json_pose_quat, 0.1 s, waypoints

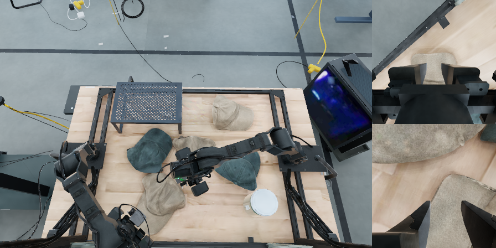R -96 12 90, 4 26 -96, 88 44 15, 29. L -306 206 98, 12 -9 -99, 63 78 0, 27. Camera -294 14 1016, 42 1 -91, 2 -100 0
{"right": {"position": [-0.096, 0.012, 0.090], "rotation": [0.053, -0.513, -0.848, -0.124], "gripper": 0.029}, "left": {"position": [-0.306, 0.206, 0.098], "rotation": [0.073, 0.332, 0.940, -0.024], "gripper": 0.027}}

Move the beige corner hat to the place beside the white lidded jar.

{"right": {"position": [-0.110, 0.019, 0.088], "rotation": [0.055, -0.481, -0.866, -0.125], "gripper": 0.030}, "left": {"position": [-0.314, 0.216, 0.095], "rotation": [0.081, 0.336, 0.938, -0.021], "gripper": 0.028}}
